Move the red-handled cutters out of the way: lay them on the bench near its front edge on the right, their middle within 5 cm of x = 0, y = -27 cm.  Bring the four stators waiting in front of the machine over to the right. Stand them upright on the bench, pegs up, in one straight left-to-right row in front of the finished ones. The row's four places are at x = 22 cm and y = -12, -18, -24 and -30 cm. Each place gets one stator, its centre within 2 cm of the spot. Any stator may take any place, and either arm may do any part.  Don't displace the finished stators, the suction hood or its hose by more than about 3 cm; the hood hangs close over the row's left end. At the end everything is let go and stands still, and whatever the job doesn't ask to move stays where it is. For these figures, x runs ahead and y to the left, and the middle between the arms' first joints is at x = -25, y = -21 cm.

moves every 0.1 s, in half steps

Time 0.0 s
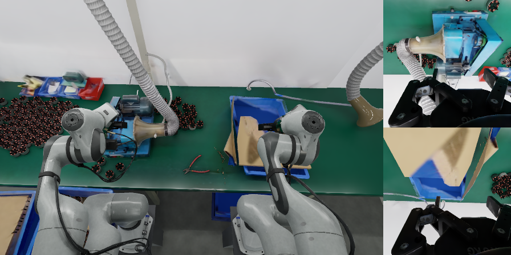C558 R588707377502588548400501501088e570666228 L407707381499588548400499500088e419665230

R486508496498494499500
R472518494496490500500
R442534487493480501494
R427544482491474500494
R408558476489466500490
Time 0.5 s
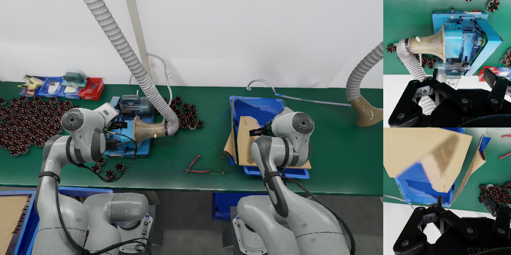C558 R575715374495591542401502484081e576666228 L407707381499588548400499500088e419665230

R400564474487462499495
R393566473487462499490
R393564475486462496495
R394566478487462494490
R393568480487460494495
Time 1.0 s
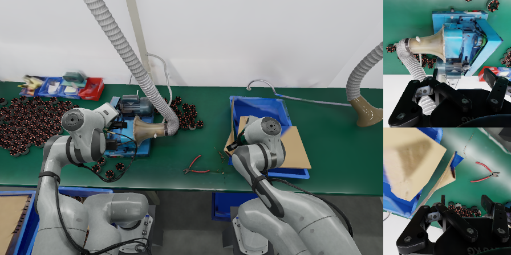C558 R547733367486595526414502449069e588661235 L407707381499588548400499500088e419665230

R395568479489460495489
R397570480490462493493
R403578482489462491489
R406586484489460491495
R414592492489458491490
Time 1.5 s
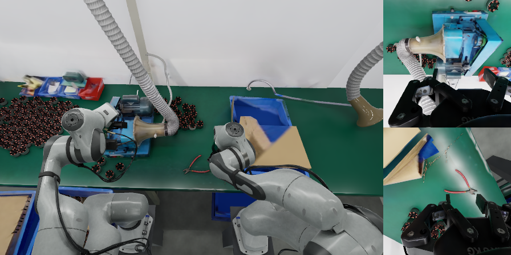C558 R522754361487599511440501420054e587645260 L407707381499588548400499500088e419665230

R422596493492458490495
R429604496492460488489
R435610499494462489493
R446612504494462489489
R454610505496462489495
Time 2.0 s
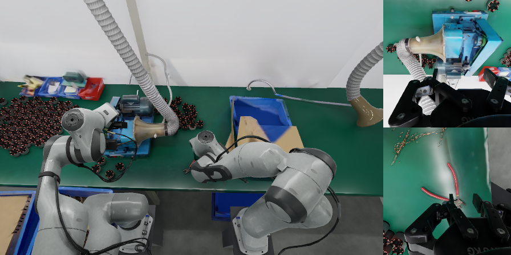C558 R506782359496600501474500403040e566638294 L407707381499588548400499500088e419665230

R469590506498474490494
R479576503501484494500
R491548505501492498500
R496536505
R500514504
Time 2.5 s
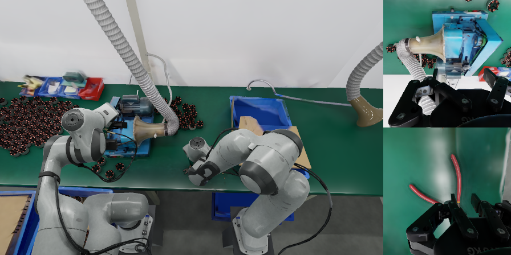C558 R502797359500600500485500401036e554642311 L407707381499588548400499500088e419665230

R499504502
hold
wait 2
R505514502 L490514498500502500500
R511526505501502498500 L479526497498506499500
R511536505 L457554494498512499500
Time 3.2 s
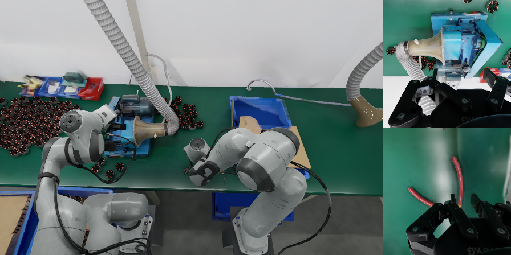C558 R503801360500600500484500401036e552643314 L404711380500588547400499503088e418665231

R505532504 L444568492498516499500
R497520501 L431590493498518499492
R497514501 L425600492498520499492
R499508502500500500484 L424608494497522501490
R499504502500500500484 L428608494497522501500
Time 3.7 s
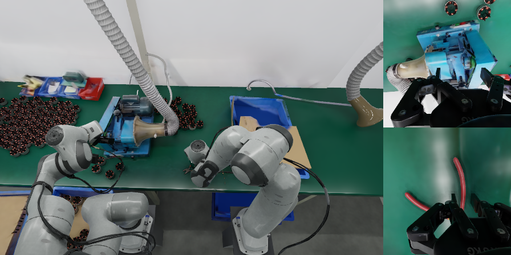C558 R504805360500600500484500401029e550646318 L386736377509589544402500521077e413660236

R499500502500500500466 L431608497496518500493
R500500500500500500476 L433612498496514500500
R500500500500500500481 L439614503496512500492
R500500500500500500486 L441616504497510503500
R500486500500500500490 L445614506497508503492
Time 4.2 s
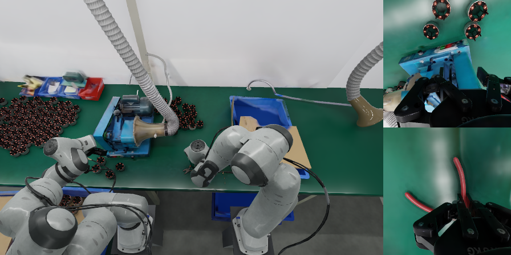C558 R504805360500600500484500401010e550645317 L370765376513591538405500532067e400648258

R500472500500500500490 L448612507497508501500
R500456500500500500490 L455592508498506499500
R501454498 L455574508
R501474498 L468546503
R501492498 L476534500
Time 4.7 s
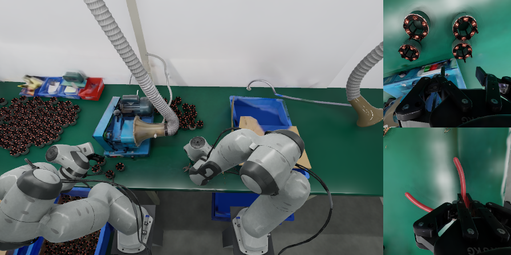C558 R504797360501600500484500401010e555642311 L360785377514592537406500535063e385646279

L487514500
L495506502
hold
hold
hold
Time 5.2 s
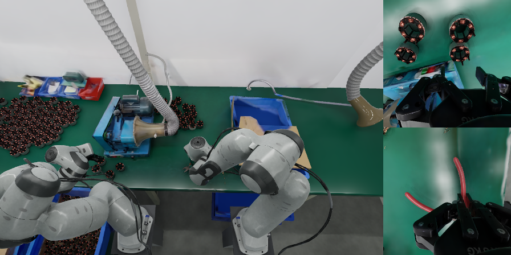C558 R504797360501600500484500401010e555642310 L358786377514592537406500535063e383647280

hold
R509496489499512502490 L498514499
R519490478499526502490 L495526498499502502500
R534490458502542501490 L493546497
R541492448503554499490 L492556499
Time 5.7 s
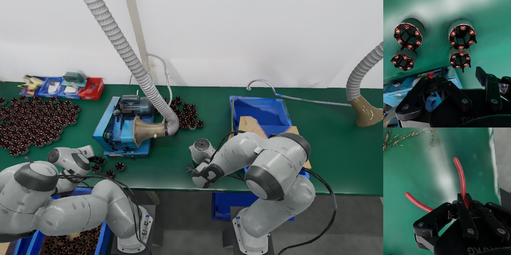C558 R509796355500600500460500408010e557640307 L358792376514592536407500536063e379649284

R541508448500550500490 L496554500
R534516458500542500490 L498542504
R516528479500524500490 L497530501
R504534491500508500490 L497524501
R497532501 L501518503
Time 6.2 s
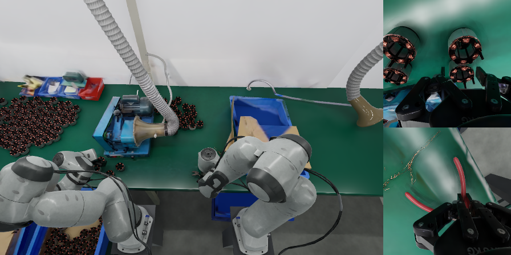C558 R514801347500600499439499421010e557640306 L357801376514592536407500535063e372653291

R498526504 L499514502
R499516502 L499508502501500498492
R499512502 L499502502501500498492
R499508502 L500500500500502500460
L501498498500502500460
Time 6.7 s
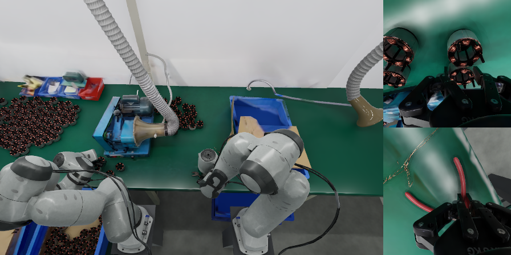C558 R514805348500600499439499421010e554642311 L357802376514592536407500536050e371654291

L500498500500500500460
L500496500500500500460
L497484501500500500460
L496472500500500500460
L495450498
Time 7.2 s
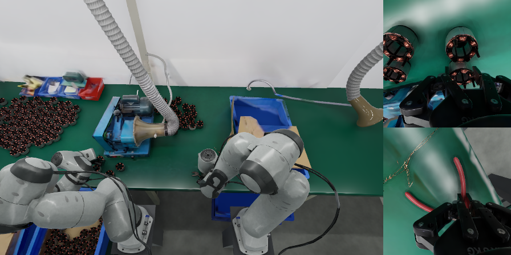C558 R514805348500600500439500421010e554642311 L356798376514592537407500536049e373652288

L499436497
L499434497
L500444496
L504468502
L504490502
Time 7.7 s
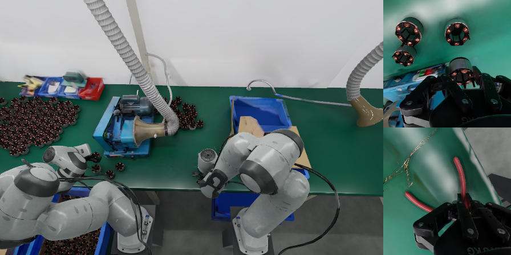C558 R514805348500600500439500421010e554642311 L356786376514592536407500536049e383647280

L502500501
hold
hold
hold
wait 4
R500500500500500500526 L509490491489496504490
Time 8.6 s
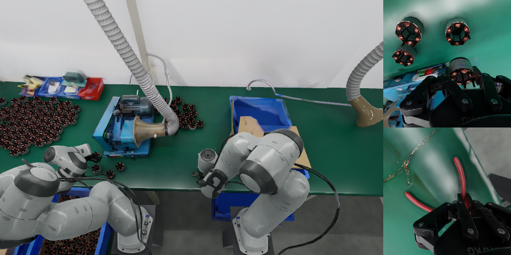C558 R514805348500600500439500421010e555642311 L356786376514592536406500535049e385646280

R500500500500500500526 L516480479479492508490
R500484500500500500526 L534464463458484514490
R501468498500500500517 L548452458447480515490
R511436500500500500509 L568434456450470513490e583486443
R519416502 L586424451453462512490e570498413
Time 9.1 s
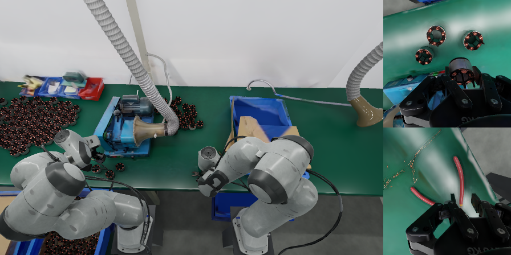C558 R515796349500600500438500421037e561640301 L367777370505599509402503521049e402641280

R540398509500502500500 L611418469474458510490e558512388
R551392512498504499500 L620426487495458506490e545524382
R568394520498504499500 L623446505507464503490
R571398522498504499500 L617458514509466500490
R582412528501504498500 L622458522507466503490
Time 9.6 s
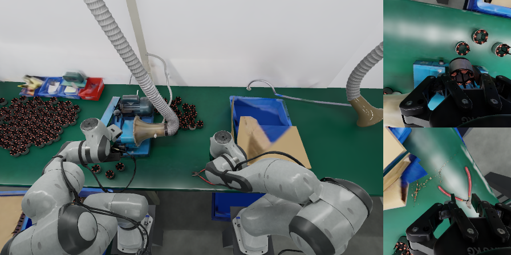C558 R529770354500600501435500424037e582640270 L398762370499600507401500486049e411645259

R588418533498504499500 L624462521508466501490
R598434540498504499500 L626476518507466503490
R601444544498504499500 L625482520507466503490
R606462548500504500500 L628492523507466503490
R607470549498504499500 L627500525507466503490
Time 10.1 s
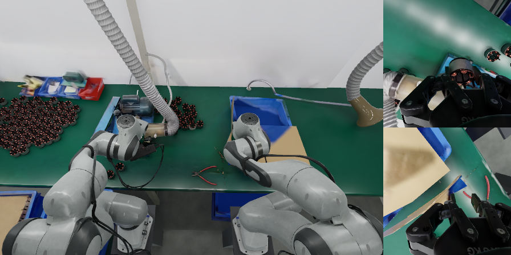C558 R555755366500600501432500427037e585644259 L431757375494599513411500455049e414645260

R611480551498504499500 L626512527507466503490
R608488552 L628516528508466506490
R604492552500502500500 L621528533506464505490
R602492551500504500500 L616536540505464504490
R582492542 L600552554505472504490
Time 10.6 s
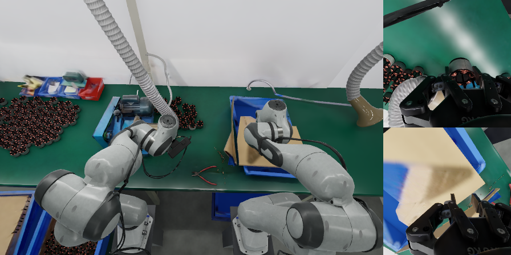C558 R583752380500600500429501430037e583641267 L463765382486598514429500429049e426639284

R566494534499502502500 L591560566506480507490
R541496521 L573574575511484514490
R531496514 L564580582516486518490
R511498505 L544582582518488519490
L529580581514488517490
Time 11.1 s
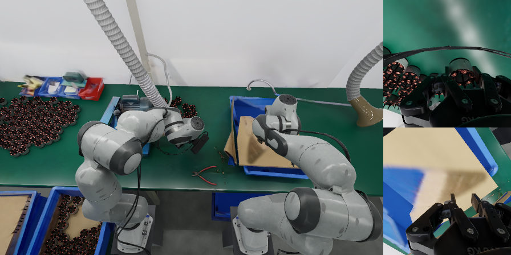C558 R592751385500600500428500431037e583639274 L480786399472594520440500420049e434645324

L499566565510494511490
L481554551505498504490
L473538531
L480532524
L495528511
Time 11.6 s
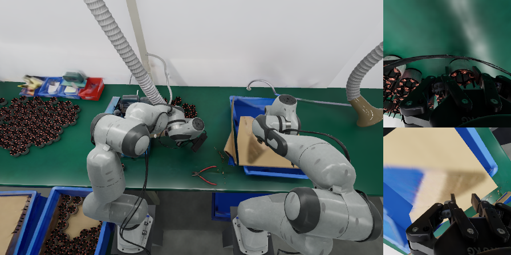C558 R592751384500600500428500430037e583639274 L477799408469593521442499419049e436654339

L497524507
L499514506
L498512505
L498504505
L497500507
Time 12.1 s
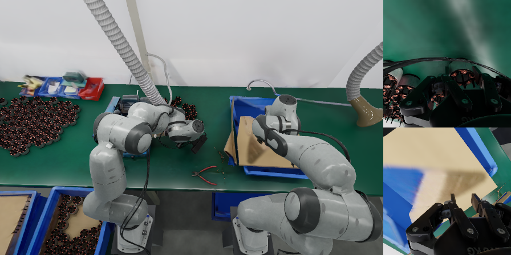C558 R592751384500600500428500430037e583639273 L477802408469593522442500419049e437656342

L497498507
L498498505
L498498505
L498498505
L498498504
hold
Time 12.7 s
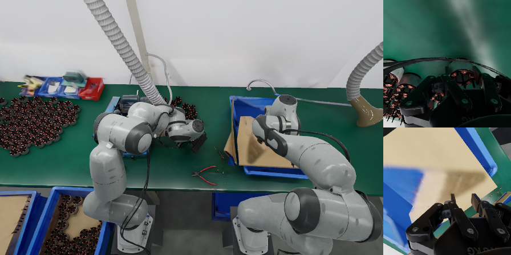C558 R592751384499600500428500430037e583639273 L477802409469592522442500419049e437656342

hold
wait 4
L498500499500500500514
L498500499500500500514
L500482500500500500514
L501466498500500500508
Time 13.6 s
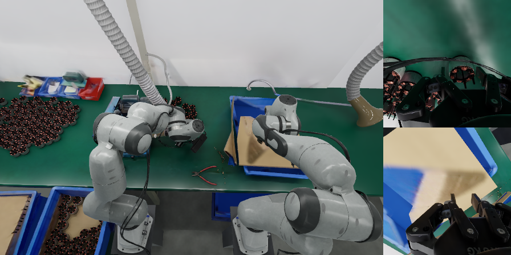C558 R592751384499600500428500430037e583639273 L477800409469592523442501419063e437655340

L514448489
L525442478
L522434462495500498500
L508426449492500494500
L467428432487500485500
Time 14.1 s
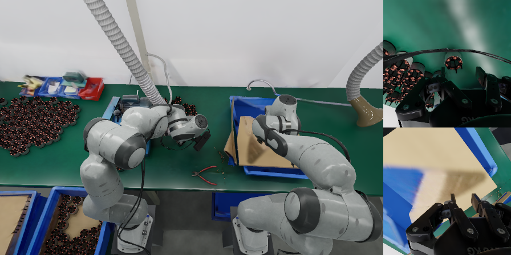C558 R592751384499600500428500430037e583639273 L481783401472594520441500419063e435646324

L437434425485500480500
L408448423486500478500
L404452426487500481500
L401464428487500481500
L396472435485500480500
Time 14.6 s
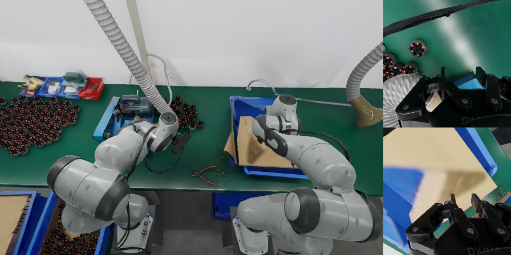C558 R592751384499600500428500430037e583639273 L456770383487599509442500418063e428638288

L389480441485500480500
L390482443486500478500
L387486449489500482500
L383492453491500487500
L379498462494498493500
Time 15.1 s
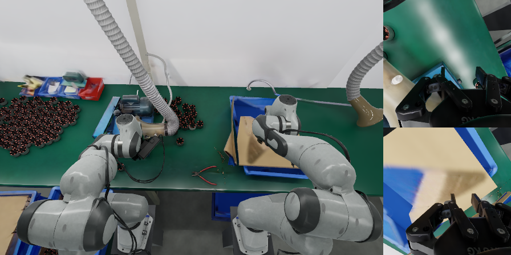C558 R592751384499600500428500430037e583639273 L426766370502600499443500418063e421641268

L374504467
L372512472500498500500
L372516477
L372524488504498506500
L372532492505496509500
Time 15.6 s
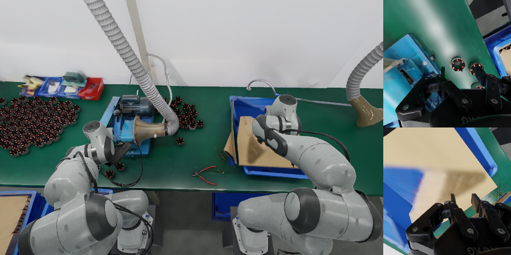C558 R592751384499600500428500430037e583639273 L393769364501600500446501416063e422641268

L374538497506496511500
L372540501505498509500
L375542505505498509500
L380544503505496509500
L404544498503498508500
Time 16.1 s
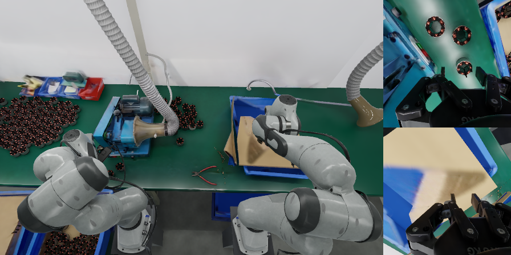C558 R592751384499600500428500430037e583639273 L362780364492600505449500414063e415637288

L428544494
L456536495
L469528497
L487512500
L496504500
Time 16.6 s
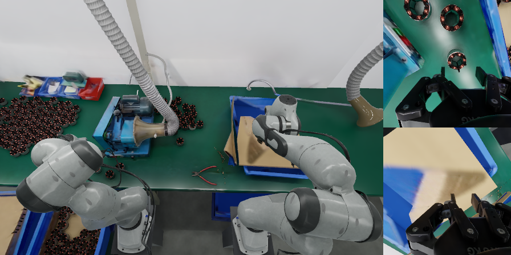C558 R592751384499600500428500430037e583639273 L352786363491599505448500414063e409638299

hold
hold
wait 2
L500514500
L500528500
L499548502
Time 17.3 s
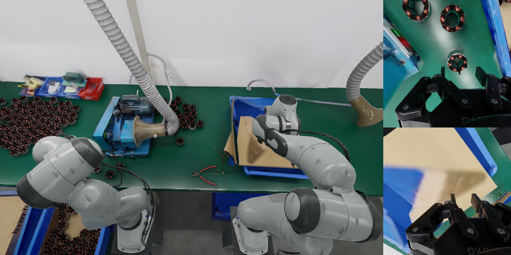C558 R592751384499600500428500430037e583639273 L353790362492600505449500414063e407639303

L501560503
L499552502
L498542504
L496526505
L497522501
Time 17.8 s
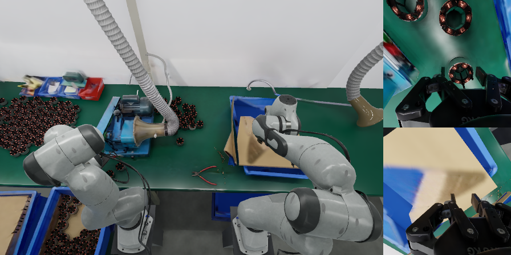C558 R592751384499600500428500430037e583639273 L353801363492600505449500414063e403643317

L497518501
L499514502
L497508501502500501493
L497502501502500501493
L498500499500500500460
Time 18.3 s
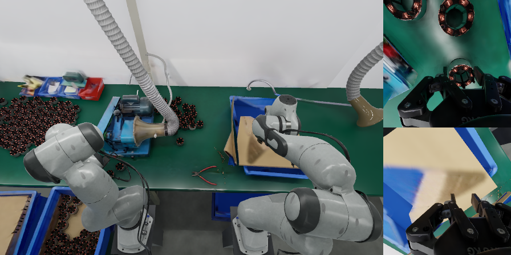C558 R592751384499600500428500430037e583639273 L353803363491599506449500414054e402644320

L500500500500500500460
L500498500500500500460
L499498502500500500460
L499484502500500500460
L500472500500500500460
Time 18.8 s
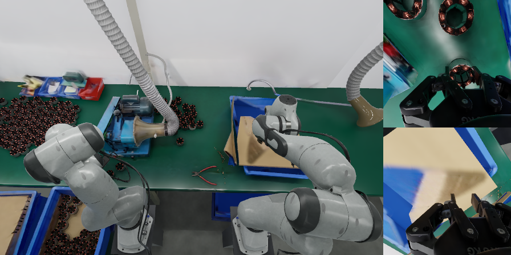C558 R592751384499600500428500430037e583639273 L353801363491599506449500414048e403643317

L501448498
L502436496
L501434498
L499444497
L501474498
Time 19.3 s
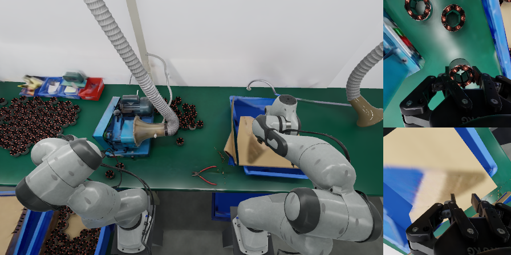C558 R592751384499600500428500430037e583639273 L353787363491599506449501414048e408638300

L501494498
hold
hold
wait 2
L514494502
L531488503498500499490
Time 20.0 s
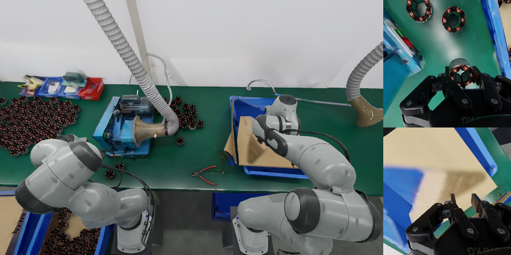C558 R592751384499600500428500430037e583639273 L355786363491599505449500414048e409638297

L565474503496498494490
L583466501495498491490
L608458505495498491490
L621456505495498491490
L627452505493498490490
